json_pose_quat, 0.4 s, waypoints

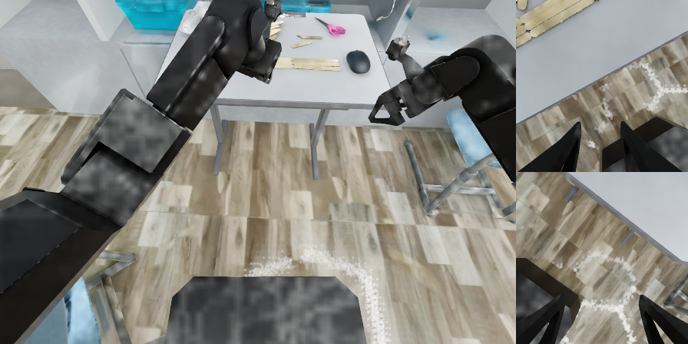R 588 -255 95, 34 24 -91, 57 -82 0, 76. L 667 20 122, 37 -22 -90, -52 -86 0, 40. Base. Camera 217 26 461, 50 0 -86, 0 -100 0
{"right": {"position": [0.588, -0.255, 0.095], "rotation": [0.066, -0.932, -0.292, -0.203], "gripper": 0.076}, "left": {"position": [0.667, 0.020, 0.122], "rotation": [0.059, 0.939, -0.261, 0.216], "gripper": 0.040}, "base": [0.000, 0.000, 0.000]}

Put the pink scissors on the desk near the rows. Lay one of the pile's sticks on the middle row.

{"right": {"gripper": 0.075}, "left": {"rotation": [0.059, 0.939, -0.262, 0.217], "gripper": 0.039}, "base": [0.020, -0.001, 0.000]}
